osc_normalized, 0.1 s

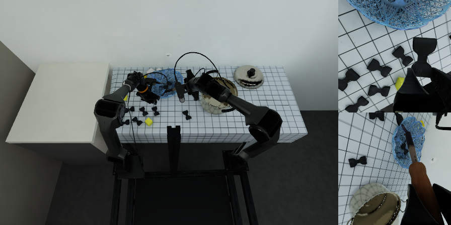R 319 -46 285, 54 22 -81, 77 26 59, 30. L 333 145 117, 0 -28 -96, -40 -88 26, 32. Camera -197 43 1008, 46 1 -89, -3 -100 -2

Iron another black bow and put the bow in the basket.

[0.003, 0.021, -0.011, 0.000, 0.000, 0.000, 1.00, -0.002, 0.001, -0.002, 0.000, 0.000, 0.000, 1.00]
